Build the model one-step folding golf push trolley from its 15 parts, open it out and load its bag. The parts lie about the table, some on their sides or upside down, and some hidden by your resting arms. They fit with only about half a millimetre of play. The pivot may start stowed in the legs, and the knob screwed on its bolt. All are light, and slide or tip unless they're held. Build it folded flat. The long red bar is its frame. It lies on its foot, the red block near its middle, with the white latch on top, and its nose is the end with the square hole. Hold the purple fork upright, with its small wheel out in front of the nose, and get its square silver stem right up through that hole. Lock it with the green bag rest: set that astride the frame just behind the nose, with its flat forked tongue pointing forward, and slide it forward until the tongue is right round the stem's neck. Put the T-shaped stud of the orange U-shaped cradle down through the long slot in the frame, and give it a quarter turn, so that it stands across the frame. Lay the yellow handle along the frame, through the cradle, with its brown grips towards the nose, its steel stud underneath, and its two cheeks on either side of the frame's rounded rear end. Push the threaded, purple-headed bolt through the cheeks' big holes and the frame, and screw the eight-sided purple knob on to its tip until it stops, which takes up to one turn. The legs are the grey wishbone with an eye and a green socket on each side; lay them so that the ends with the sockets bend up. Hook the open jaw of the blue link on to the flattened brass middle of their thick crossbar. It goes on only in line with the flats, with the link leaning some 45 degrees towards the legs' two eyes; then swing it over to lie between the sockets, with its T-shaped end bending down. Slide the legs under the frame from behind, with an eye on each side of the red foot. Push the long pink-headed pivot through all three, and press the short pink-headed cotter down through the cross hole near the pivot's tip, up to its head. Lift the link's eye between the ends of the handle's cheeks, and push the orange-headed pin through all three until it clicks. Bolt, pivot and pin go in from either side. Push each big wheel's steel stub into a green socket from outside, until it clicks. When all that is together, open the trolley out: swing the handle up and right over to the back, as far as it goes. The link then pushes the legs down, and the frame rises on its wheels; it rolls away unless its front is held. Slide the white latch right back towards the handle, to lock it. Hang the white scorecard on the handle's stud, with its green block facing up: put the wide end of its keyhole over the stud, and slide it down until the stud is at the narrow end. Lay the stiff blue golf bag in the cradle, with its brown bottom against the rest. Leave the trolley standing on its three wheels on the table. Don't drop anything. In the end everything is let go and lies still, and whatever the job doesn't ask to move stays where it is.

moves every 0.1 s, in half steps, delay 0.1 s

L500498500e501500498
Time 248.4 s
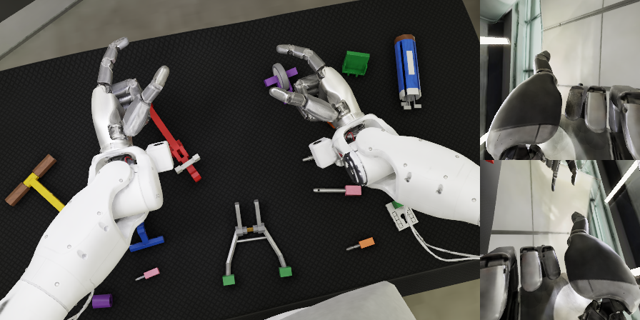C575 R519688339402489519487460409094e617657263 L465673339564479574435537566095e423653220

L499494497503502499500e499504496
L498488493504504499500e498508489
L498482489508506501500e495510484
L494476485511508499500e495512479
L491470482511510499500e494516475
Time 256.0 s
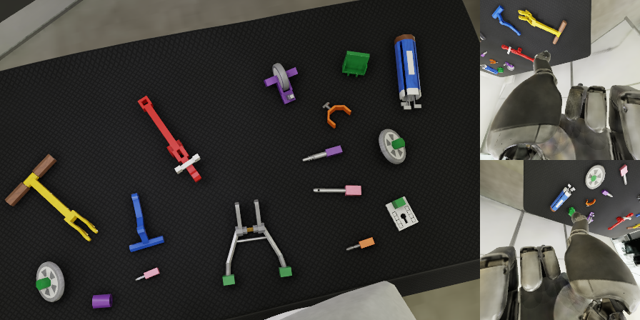C575 R621656339494596526489525404094e648645230 L381658276494596526443475579095e412646167

L518524517e502512505
L524528521501506498500e503516510
L529532525501508496500e504518514
L536536529503510497500e504520514
L545538535503510497500e504522518
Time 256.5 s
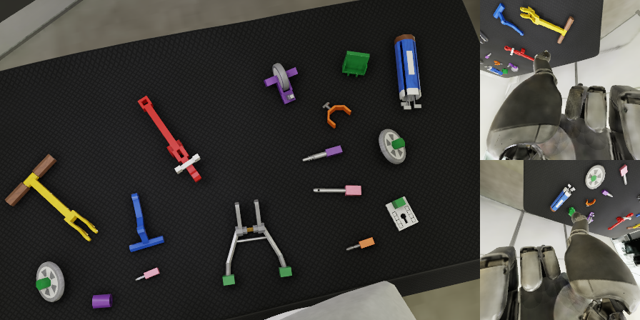C575 R621656339494596526489525404094e648645230 L388666282497596527448475582095e413650170

L554538540503512497500e505524523
L563538545505514498500e506524525
L575538547505518498500e505524529
L582536550505520498500e505524534
L594532553505522498500e506522538
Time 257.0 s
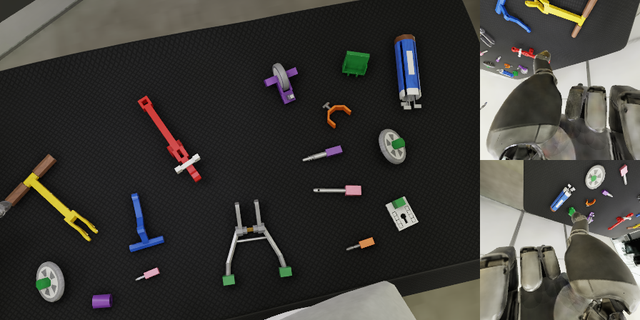C575 R621656339494596526489525404094e648645230 L407678294504595530460474588095e414656177

L604528555507524498500e507522542
L615524554509524499500e508520545
L624520551508528501500e508516549
L632516548508530501500e509514554
L639512544510532501500e510510556
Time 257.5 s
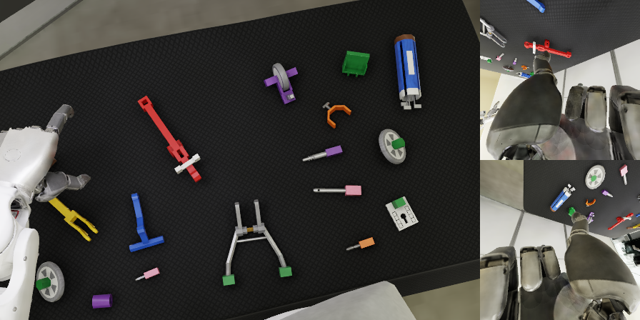C575 R621656339494596526489525404094e648645230 L439685308513593534483468593095e417660189

L646506538511534504500e510504558
L649504528511536506500e511500561
L648502517512536508500e513496561
L650502507512538508500e513490561
L645504497511538510500e512484563
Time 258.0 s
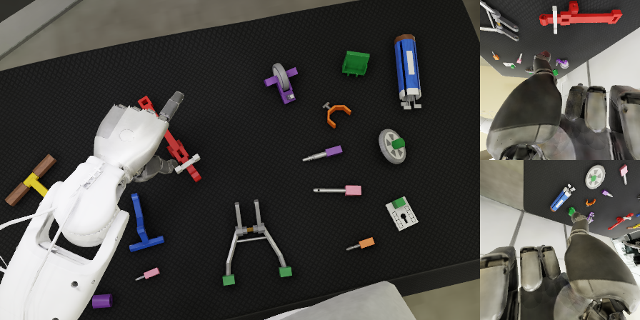C575 R621656339494596526489525404094e648645230 L479687313519591538517459590095e420659205

L638506486513540513500e513478561
L629510477513540513500e513474560
L617514466512540515500e514470558
L605520460511538517500e515466556
L590526455511538518500e515460554
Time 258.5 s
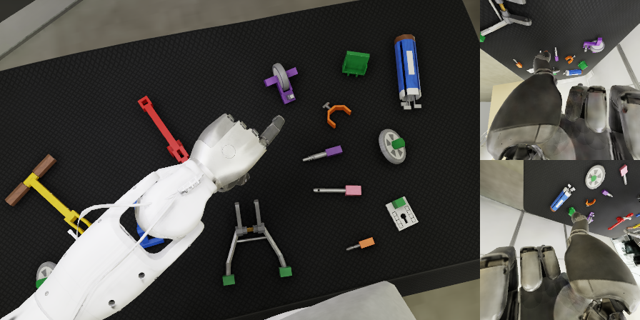C575 R621656339494596526489525404094e648645230 L512692306521590539553456572095e423652220

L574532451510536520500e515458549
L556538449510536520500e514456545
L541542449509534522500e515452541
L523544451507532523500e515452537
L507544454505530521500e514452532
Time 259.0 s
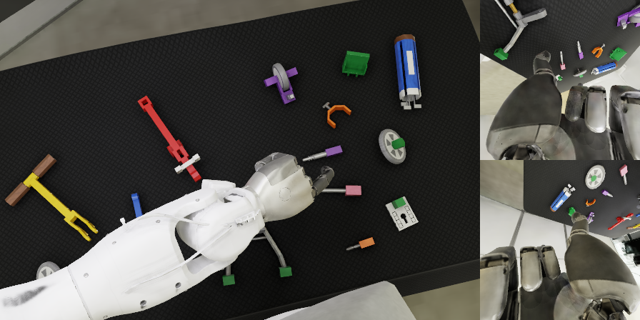C575 R621656339494596526489525404094e648645230 L526703292516590540581465547095e427640232

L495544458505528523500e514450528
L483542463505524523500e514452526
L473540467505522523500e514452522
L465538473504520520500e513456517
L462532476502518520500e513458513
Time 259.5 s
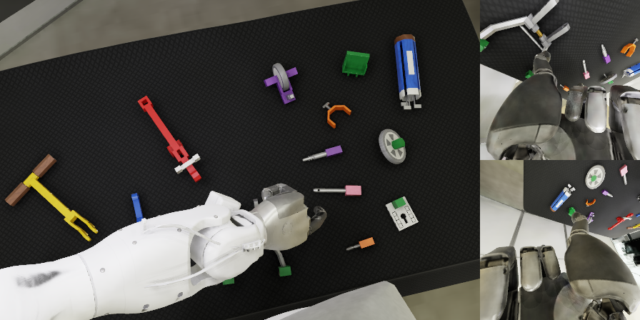C575 R621656339494596526489525404094e648645230 L520715282506591540595483526095e431628238

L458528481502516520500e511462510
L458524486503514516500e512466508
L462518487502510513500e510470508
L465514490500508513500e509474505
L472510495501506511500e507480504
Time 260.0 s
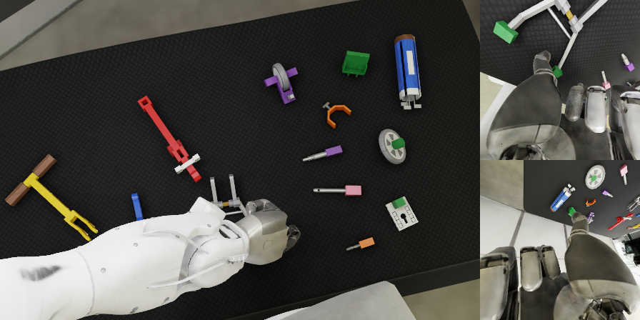C575 R621656339494596526489525404094e648645230 L509722277496591541599497515095e433620241

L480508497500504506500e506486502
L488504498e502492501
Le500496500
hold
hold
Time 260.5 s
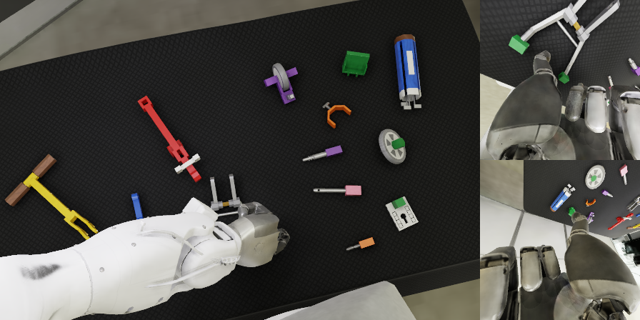C575 R621656339494596526489525404094e648645230 L506723277494591541599500514095e434615241

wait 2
L483488518e508474503
L448458552e519430500
L442444563500498500500e518422496
L471468534e510462497
L496494507
hold
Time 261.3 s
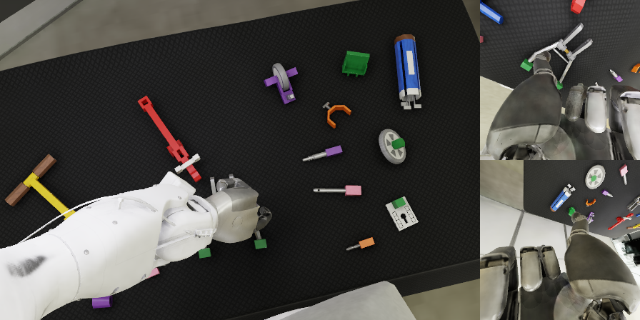C575 R621656339494596526489525404094e648645230 L497715286494591541599500514095e438606242

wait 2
L494518506e509506510
L480546521e528520524
L480550523e529522525
L493524508e515512512
L500504500
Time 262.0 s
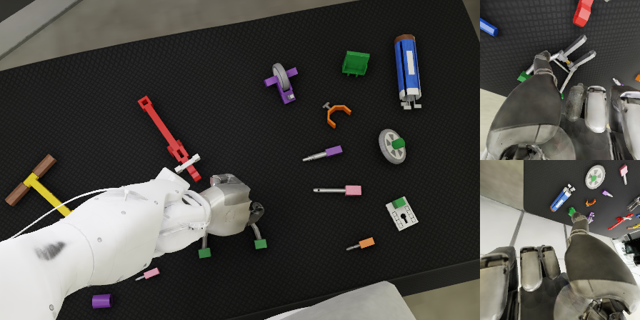C575 R621656339494596526489525404094e648645230 L494723290494591541599500514095e441608245

hold
hold
hold
L499508504502498501478
L499514508502498501478
L500518506500500500494e528502516
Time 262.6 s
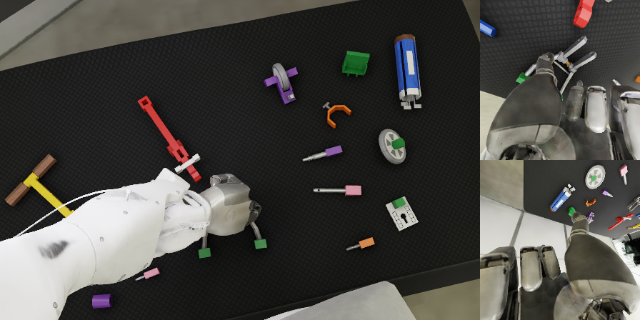C575 R621656339494596526489525404094e648645230 L494724291494591541599500515072e443609246

L500518506e536498519
L499516508
L500516506
L500518506
L498518506e531504515
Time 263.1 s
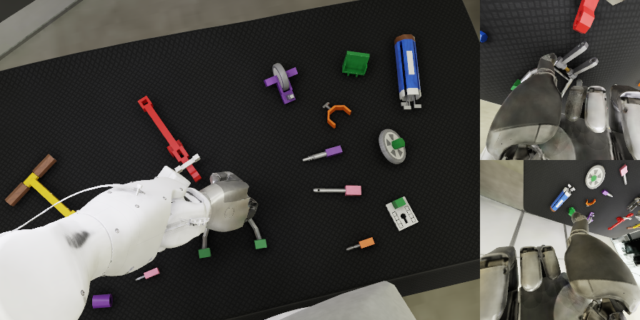C575 R621656339494596526489525404094e648645230 L494729293494591541599500515072e448611249

L499510502e533494514
hold
hold
L500500500500500500460
L500500500500500500460
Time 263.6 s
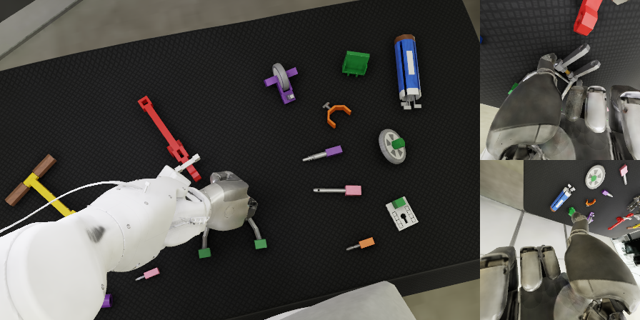C575 R621656339494596526489525404094e648645230 L494730293494591541599500515056e451611250

L500500500499500502460
L500500500499500502460
L500500500500500500460
L500488500
L500476500
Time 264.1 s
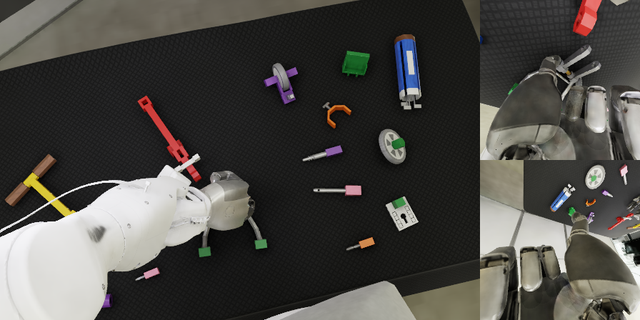C575 R621656339494596526489525404094e648645230 L494729293494591541599500515056e451610250

L499476502
L500476500
L500472500
L499476502e513474498
L502488501e515484501
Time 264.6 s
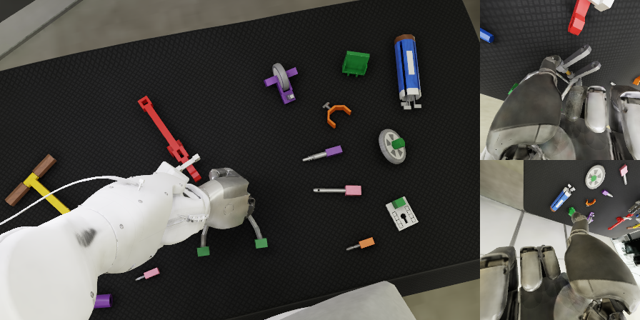C575 R621656339494596526489525404094e648645230 L493722293494591541599500515056e451605249

hold
hold
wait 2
L495492509e497496497
L481468530501496503490e483486488
L467438552501490503490e468472476
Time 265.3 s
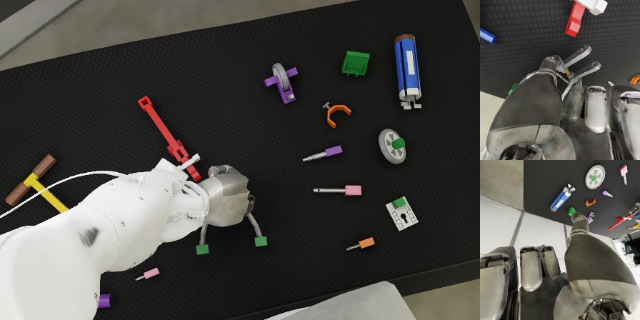C575 R621656339494596526489525404094e648645230 L492719296492591541599501516056e450601247

L454410567502486501490e459464465
L446386570504486499490e452458456
L444372565504486495490e452460450
L448370554503488492490e454464448
L457378538504492493490e459472452
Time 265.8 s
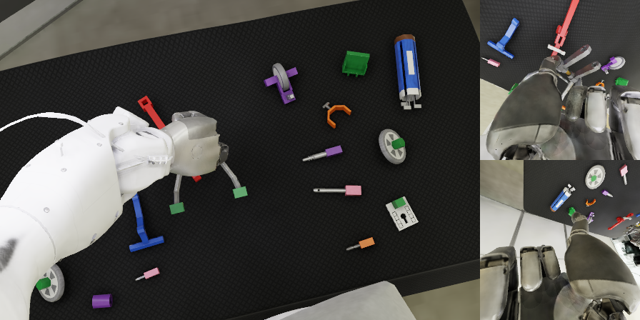C575 R621656339494596526489525404094e648645230 L479689312490590542596498528056e440593237

L464402524504494493490e468480459
L477440511502496494490e481488475
L492478504e494496492
L499496502
hold
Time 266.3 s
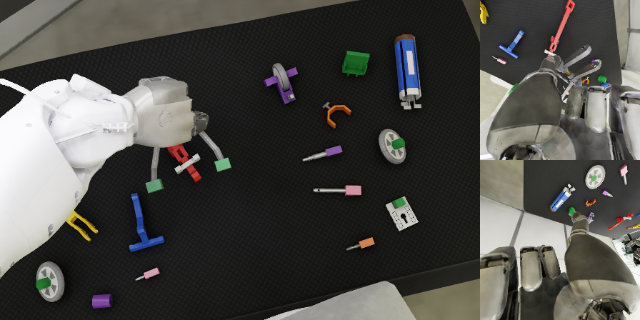C575 R621656339494596526489525404094e648645230 L474675316491590543595494531056e434590231

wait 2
L494508506e498508506
L475532523501496498490e492532516
L448564539503492497490e487562525
L421596545503488497490e481586530
L400622538500484500490e481604525
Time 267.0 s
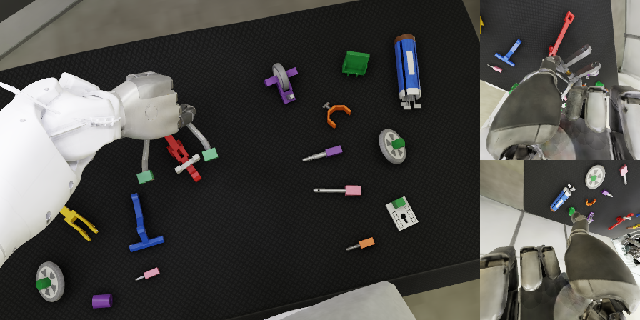C575 R621656339494596526489525404094e648645230 L463687324491589545593492536056e432602234

L384638517497480501490e481612517
L377644494496480505490e484610505
L386632475496484507490e489598496
L408606466496488507490e493576491
L443564474496492505490e496546492
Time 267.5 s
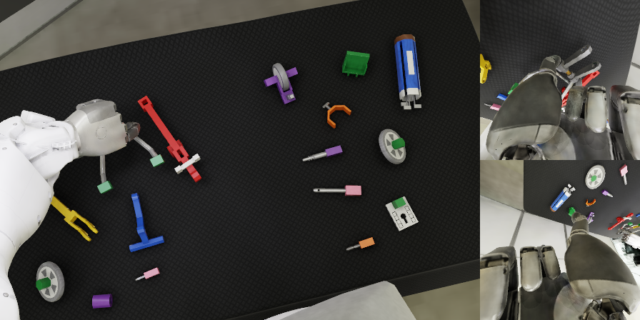C575 R621656339494596526489525404094e648645230 L433721322479589540586498550056e428625237

L481524489e499518497
L499504497
hold
hold
hold
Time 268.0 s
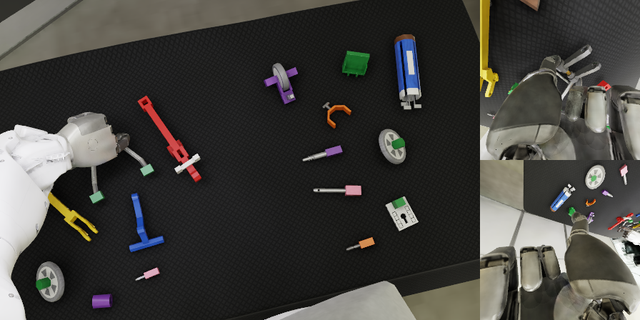C575 R621656339494596526489525404094e648645230 L431724321478590539586498552056e428631236

L497508501
L499516502
L503522499
L503520499
L503514499
L502508501
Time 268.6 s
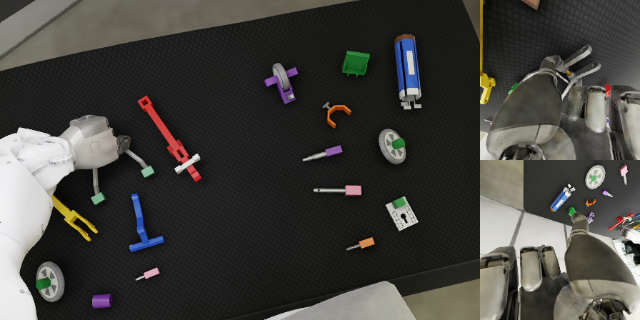C575 R621656339494596526489525404094e648645230 L430729321478590539586499552056e429633237

L502506501
L503506499
hold
hold
L500502500501498498520
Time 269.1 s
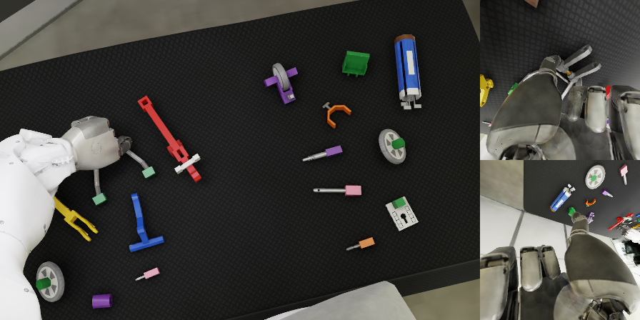C575 R621656339494596526489525404094e648645230 L430730321478590539586499552056e430634237

L500502500501498498520
L500500500500500500516
hold
hold
hold
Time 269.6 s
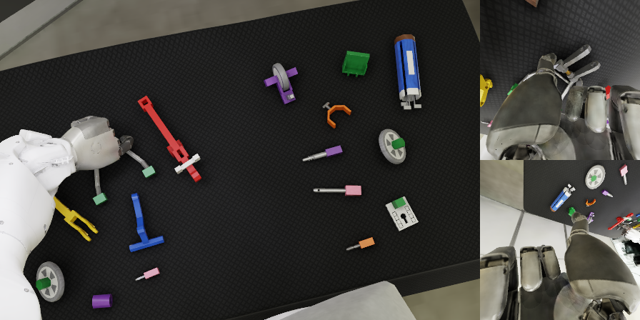C575 R621656339494596526489525404094e648645230 L430730321478590539585498552071e429633237

hold
L504490495
L506478489
L501474492
L503476492
L503474491
L503474491e493464496
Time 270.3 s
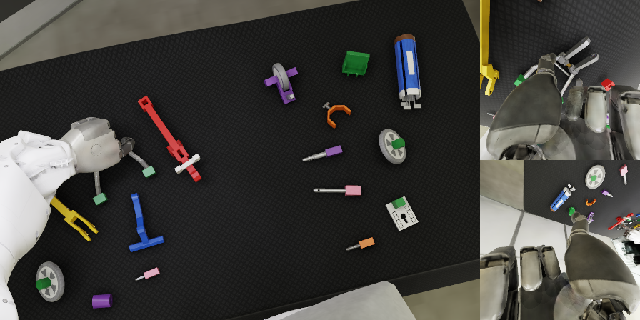C575 R621656339494596526489525404094e648645230 L432724318479590539586498552071e427628235

L499486496e501476503
L499494502
hold
hold
R503508503499502504500e497506501
R513530513497508509500e492520506
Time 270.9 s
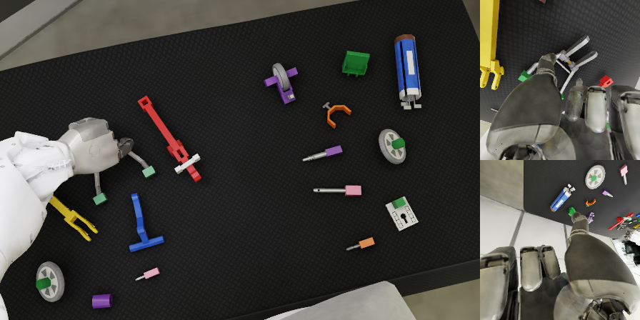C575 R622657340494596526489525404094e647648231 L432722317478590539585498552071e426624234

R517560525495514515500e481538512
R514590534491518520500e471552522
R498616544487520525500e457560534
R468632550485518525500e444564546
R431640552482512521500e432560557
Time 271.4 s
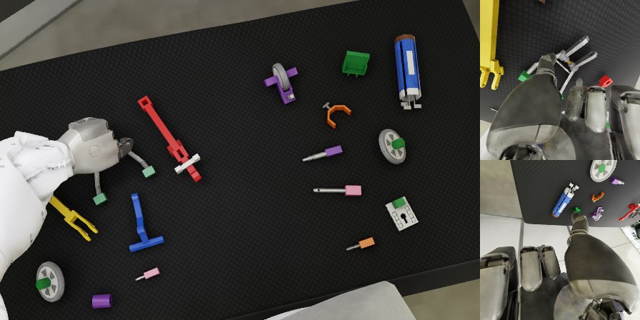C575 R622684350479596518469511405094e638659238 L432722317478590539585498552071e426624234

R397634553481508519500e420550566
R370616552483502513500e412538571
R354594549485496506500e409522572
R352568544490494499500e410506571
R362542537494492494500e417496562
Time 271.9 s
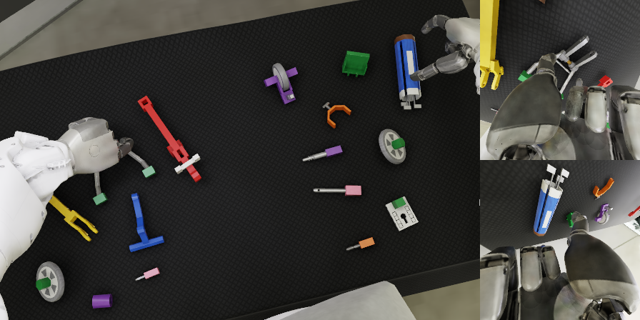C575 R588714363472596503468493406094e617667255 L432722317478590539585498552071e426624234

R384524530496492492500e427490551
R416510524498494493500e445488536
R451502513499496496500e468490521
R482498504e489496507
hold
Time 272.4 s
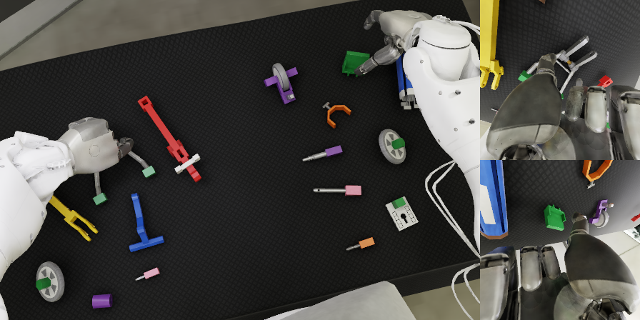C575 R570717367477597500472493404094e604666264 L432722317478590539585498552071e426624234

hold
hold
hold
R497506501500500500460
R495514502500500500460
R495518502501500498460
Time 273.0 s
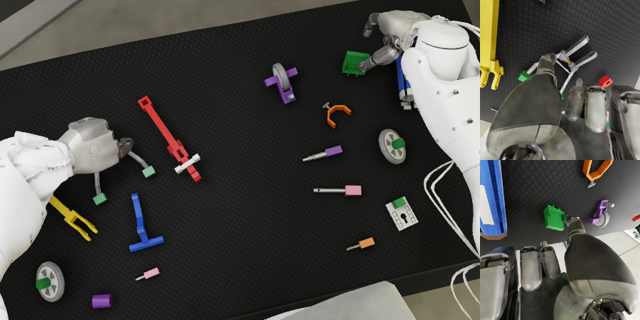C575 R569719368476597500472493404052e603666264 L432722317478590539585498552071e426624234

R496518501501500498473
R496518501500500500491
R496518501
R494518500
R496518501
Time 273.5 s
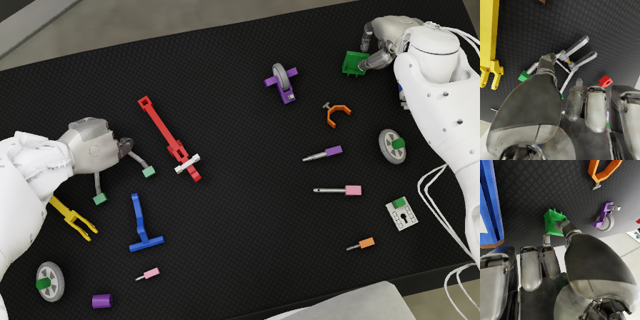C575 R568724368477597500471493404024e601666265 L432722317478590539585498552071e426624234

R498510499
hold
hold
R500500500500500500476
R500500500500500500476
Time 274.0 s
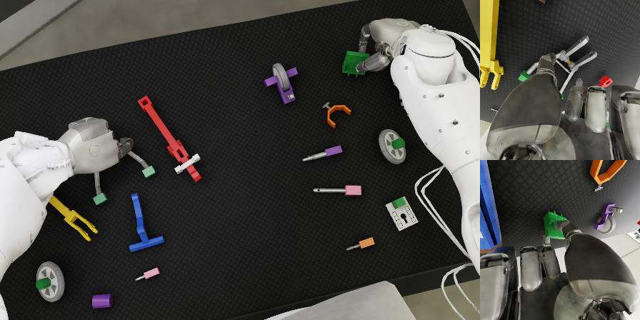C575 R568725368477597500472493404008e600666265 L432722317478590539585498552071e426624234

R502502501500500500494
R500502500500500500495
R501500498500500500495
R501488498
R500478500
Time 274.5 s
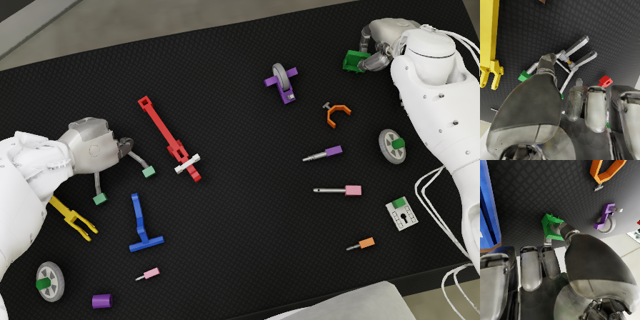C575 R568724368477597500472493404008e600666265 L432722317478590539585498552071e426624234

R499474502
R499474502
R499472502
R499474502
R499486502
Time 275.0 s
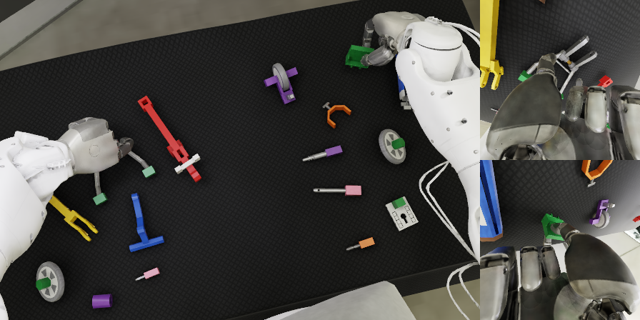C575 R568718368477597500472493404008e602666265 L432722317478590539585498552071e426624234

R499494502
hold
hold
R501470503e508496501
R508416503e520486503
R512408502e523484501
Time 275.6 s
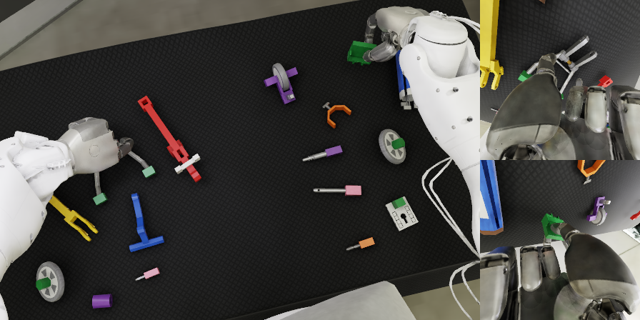C575 R568709368477597499472493404008e604665265 L432722317478590539585498552071e426624234

R508454501e510492501
R502490501
hold
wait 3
R483508488498496499495e497506497
R440528454492488499495e492522487
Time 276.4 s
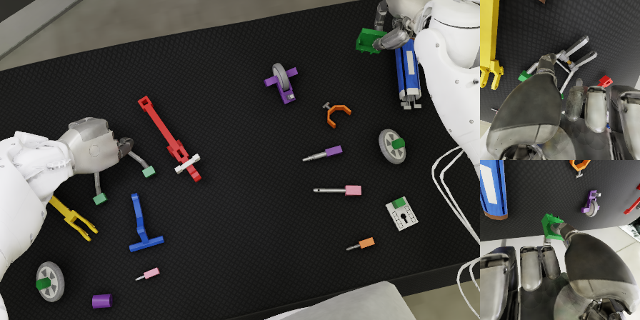C575 R568704367477597499473493404008e605666264 L432722317478590539585498552071e426624234

R392550408484478499495e485538476
R362562368478468497495e478550465
R353562337476462496495e475556457
R360550323477462499495e476556452
R385534329479464499495e479548450
